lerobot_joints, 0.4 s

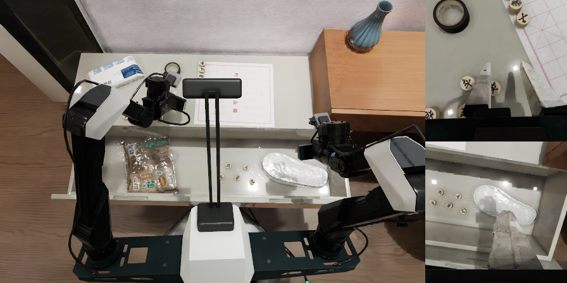R joints 6 61 -10 -23 -4 -3, 236 -318 371, 48 4 -88, 9 -100 0, 0. L joints -29 107 -59 -35 9 12, 459 114 337, 64 -32 -70, -45 -90 1, 40. Camera -27 -2 1230, 32 0 -95, -4 -100 -1
{"right_j1.pos": 5.6, "right_j2.pos": 61.4, "right_j3.pos": -10.4, "right_j4.pos": -23.0, "right_j5.pos": -3.5, "right_j6.pos": -2.5, "right_grip.pos": 0, "left_j1.pos": -28.7, "left_j2.pos": 107.1, "left_j3.pos": -59.2, "left_j4.pos": -35.1, "left_j5.pos": 8.7, "left_j6.pos": 11.7, "left_grip.pos": 40}

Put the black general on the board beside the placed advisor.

{"right_j1.pos": 5.6, "right_j2.pos": 61.4, "right_j3.pos": -10.4, "right_j4.pos": -23.0, "right_j5.pos": -3.5, "right_j6.pos": -2.5, "right_grip.pos": 0, "left_j1.pos": -24.0, "left_j2.pos": 101.1, "left_j3.pos": -41.2, "left_j4.pos": -47.2, "left_j5.pos": 4.6, "left_j6.pos": 12.8, "left_grip.pos": 40}
